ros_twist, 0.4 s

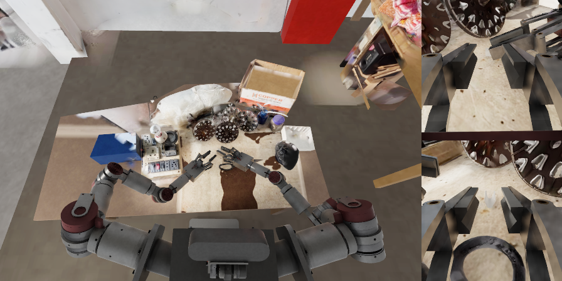R 474 -28 19, 56 74 -38, 73 -65 -19, 26. L 432 28 53, 71 -60 -38, -64 -77 1, 29. Camera -2 38 1191, 42 0 -91, 0 -100 1

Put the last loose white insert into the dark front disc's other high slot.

right_twist: {linear: {x: 0.003, y: 0.002, z: 0.000}, angular: {x: 0.03, y: 0.01, z: 0.00}}
right_gripper: {position: 0.020}
left_twist: {linear: {x: 0.000, y: 0.000, z: 0.000}, angular: {x: 0.00, y: 0.00, z: 0.00}}
left_gripper: {position: 0.030}
